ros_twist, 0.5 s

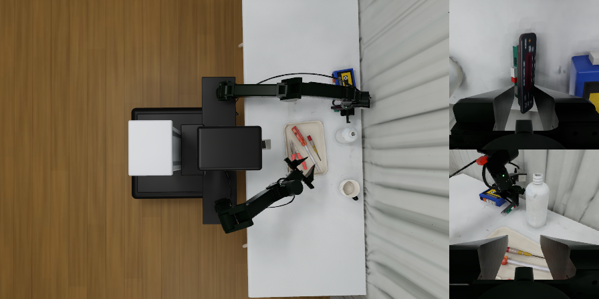R 377 -49 173, 66 63 -40, 67 -74 -4, 43. L 581 202 21, 27 -14 -95, 3 99 -14, 26. Camera -3 -40 2009, 1 2 -100, 100 1 1

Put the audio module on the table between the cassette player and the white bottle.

right_twist: {linear: {x: 0.000, y: 0.000, z: 0.000}, angular: {x: 0.00, y: 0.00, z: 0.00}}
right_gripper: {position: 0.044}
left_twist: {linear: {x: 0.000, y: -0.001, z: 0.000}, angular: {x: 0.01, y: 0.00, z: 0.00}}
left_gripper: {position: 0.045}
